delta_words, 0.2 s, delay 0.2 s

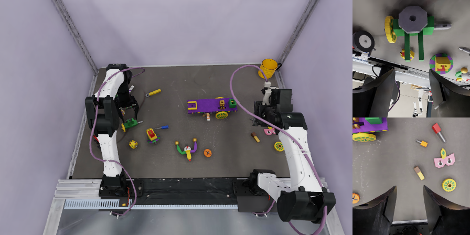R 332 769 412, 4 80 60, 100 -1 -5, 44. L -271 853 483, -4 95 -32, 91 17 38, 56. Camera 954, -4 87 49, 100 4 0

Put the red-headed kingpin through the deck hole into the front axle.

R right 0 tipaway 0 open 1 L left 1 up 1 near 10 tipnear 3 open 1
